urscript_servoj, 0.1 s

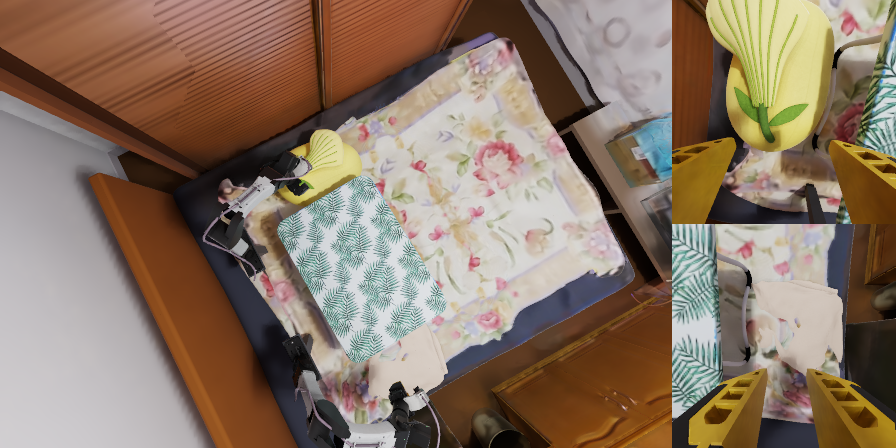R joints -46 109 83 -50 -15 -47, 320 -523 378, 36 1 -93, 5 -100 1, 37. L joints 29 103 65 -33 6 18, 347 434 337, 34 7 -94, 18 -98 -1, 92. Camera 354 103 1542, 4 6 -100, 88 -47 0
servoj([-0.7956, 1.8994, 1.4545, -0.8694, -0.2665, -0.8145]) # right
rq_move(153) # right
servoj([0.5079, 1.7956, 1.1407, -0.5841, 0.1041, 0.3122]) # left
rq_move(5) # left

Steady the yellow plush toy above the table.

servoj([-0.7742, 1.8072, 1.4446, -0.9031, -0.3250, -0.8496]) # right
rq_move(151) # right
servoj([0.5534, 1.8728, 1.1728, -0.5692, 0.1279, 0.3628]) # left
rq_move(3) # left
